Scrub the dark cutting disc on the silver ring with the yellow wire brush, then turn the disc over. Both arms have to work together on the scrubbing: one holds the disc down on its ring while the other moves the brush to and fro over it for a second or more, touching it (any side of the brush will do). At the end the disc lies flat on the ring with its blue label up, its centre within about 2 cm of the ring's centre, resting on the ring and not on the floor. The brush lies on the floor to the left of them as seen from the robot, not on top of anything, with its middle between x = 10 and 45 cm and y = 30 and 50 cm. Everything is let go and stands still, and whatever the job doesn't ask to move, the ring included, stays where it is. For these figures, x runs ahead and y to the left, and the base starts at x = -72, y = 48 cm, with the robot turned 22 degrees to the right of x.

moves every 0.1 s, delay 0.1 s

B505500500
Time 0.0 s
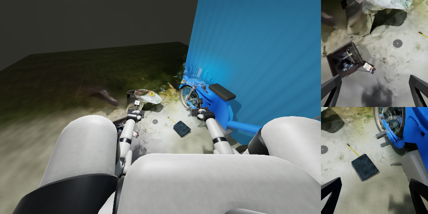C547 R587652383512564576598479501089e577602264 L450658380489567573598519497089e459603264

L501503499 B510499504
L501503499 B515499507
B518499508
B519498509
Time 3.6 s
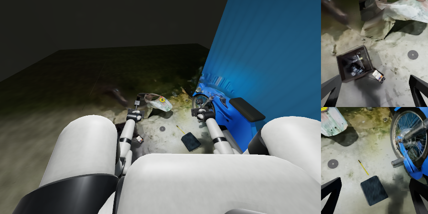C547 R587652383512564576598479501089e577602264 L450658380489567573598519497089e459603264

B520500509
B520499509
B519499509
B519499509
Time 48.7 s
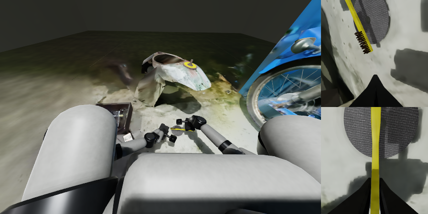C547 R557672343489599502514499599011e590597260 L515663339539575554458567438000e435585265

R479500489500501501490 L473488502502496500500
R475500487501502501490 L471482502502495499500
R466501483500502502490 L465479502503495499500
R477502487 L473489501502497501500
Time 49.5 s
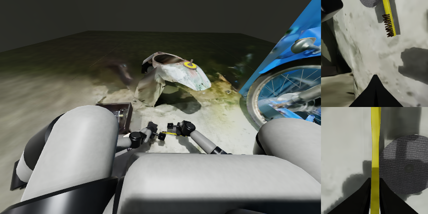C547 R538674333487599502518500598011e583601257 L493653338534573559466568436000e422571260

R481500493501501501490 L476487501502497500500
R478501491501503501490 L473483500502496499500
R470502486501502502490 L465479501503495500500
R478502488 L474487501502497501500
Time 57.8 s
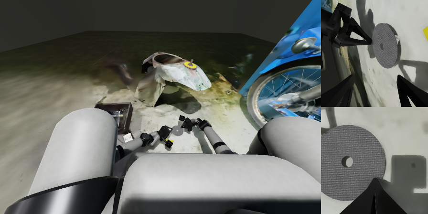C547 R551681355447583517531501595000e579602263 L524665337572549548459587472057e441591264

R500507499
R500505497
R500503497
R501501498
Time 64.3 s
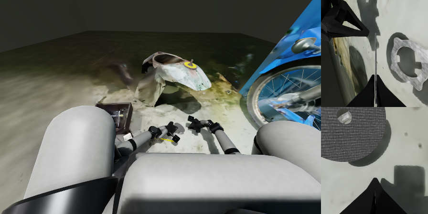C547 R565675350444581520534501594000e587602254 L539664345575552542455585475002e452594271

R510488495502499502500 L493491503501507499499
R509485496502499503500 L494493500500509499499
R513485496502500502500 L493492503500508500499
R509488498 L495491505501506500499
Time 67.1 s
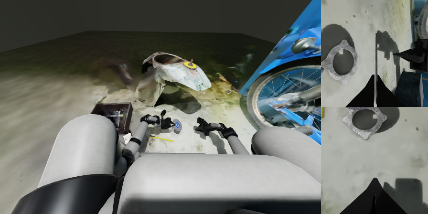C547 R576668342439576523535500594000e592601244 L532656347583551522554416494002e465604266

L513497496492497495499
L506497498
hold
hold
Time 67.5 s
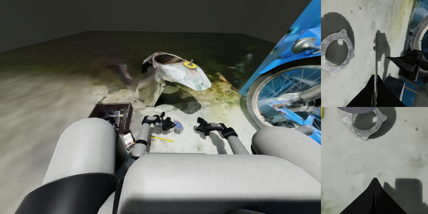C547 R576668342439576523535500594000e592601245 L534656346584550521549413512002e475606265

hold
L500509500
L499519500
L497517499
L497513499
L499511501
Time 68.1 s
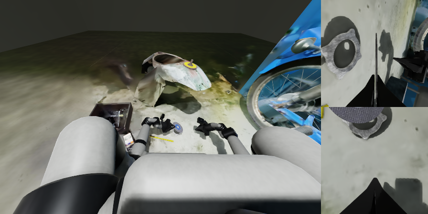C547 R576668342439576523535500594000e592601245 L534662346584549521548413512002e473605267

L499512499
L498511499
L498508500
L499505500
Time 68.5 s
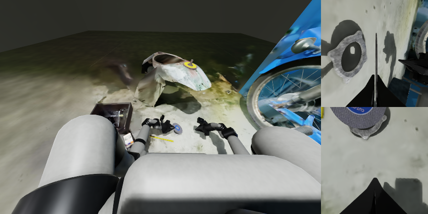C547 R576668342439576523535500594000e592601245 L534667346584549521548413512002e472604269

L500505500
L500506499
L500507499
L500505500
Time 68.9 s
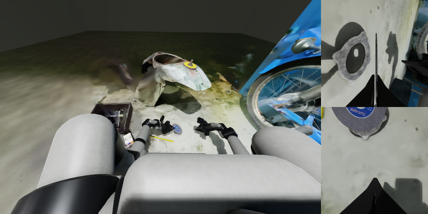C547 R576668342439576523535500594000e592601245 L534669346584549521548413512002e472603270

L500502500
hold
hold
hold
L502500500500500500540
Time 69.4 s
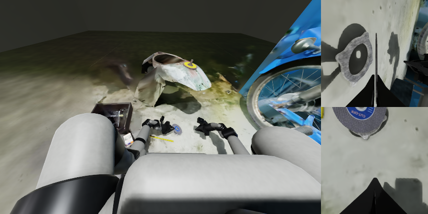C547 R576668342439576523535500594000e592601245 L534670346584549521548413512002e471603271

L503501500500500500540
L505501500500500500540
L505501501500500500539
L506500502500500500526
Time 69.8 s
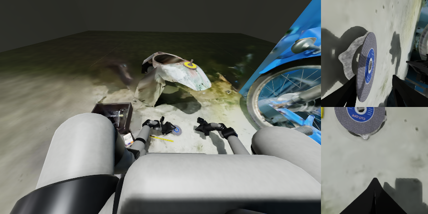C547 R576668342439576523535500594000e592601245 L534672346584550521549414512052e472602271

L507499502500500499511
L507499502
L506499501
L506499502
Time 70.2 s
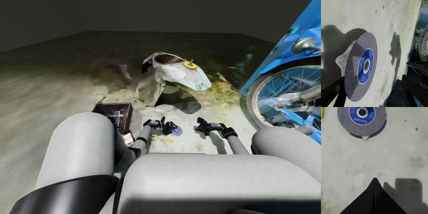C547 R576668342439576523535500594000e592601245 L536672346584550521548413512069e473602272

L506499502
L490500498
L474500494
L476501494
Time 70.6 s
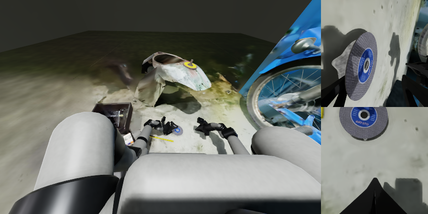C547 R576668342439576523535500594000e592601245 L535672346585549521548413511069e473602272

L482495493
L484486494
L479481496
L473483495
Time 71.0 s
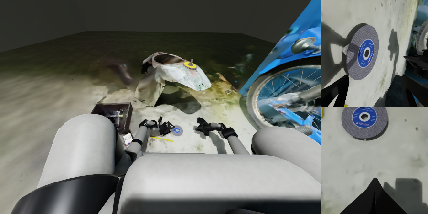C547 R576668342439576523535500594000e592601245 L530670344585548520547412511069e468603269

L474486492
L478487492
L486492495
L494498498
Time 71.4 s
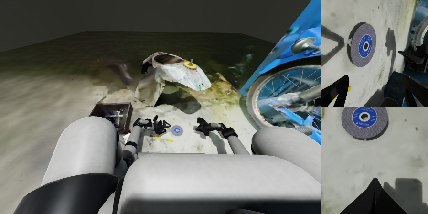C547 R576668342439576523535500594000e592601245 L520663343585548520547412511069e464605263

L498500498
L498500499
hold
hold
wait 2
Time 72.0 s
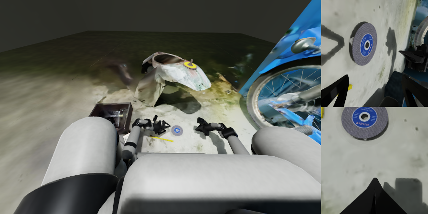C547 R576668342439576523535500594000e592601245 L519662342585549520548413511069e464605263

hold
hold
hold
hold
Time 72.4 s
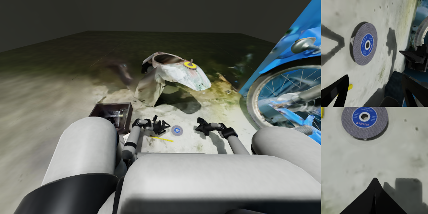C547 R576668342439576523535500594000e592601245 L519663342585549520548413512069e464605262

hold
hold
hold
hold
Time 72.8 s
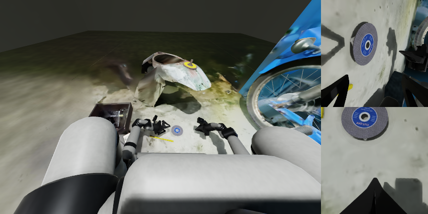C547 R576668342439576523535500594000e592601245 L519663342585549520548413512069e464605262

hold
hold
hold
hold
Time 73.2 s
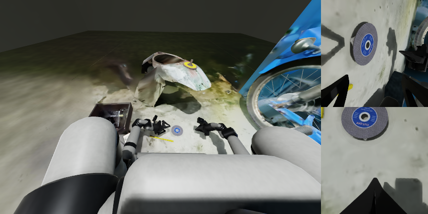C547 R576668342439576523535500594000e592601245 L519663342585549520548413512069e464605262

done
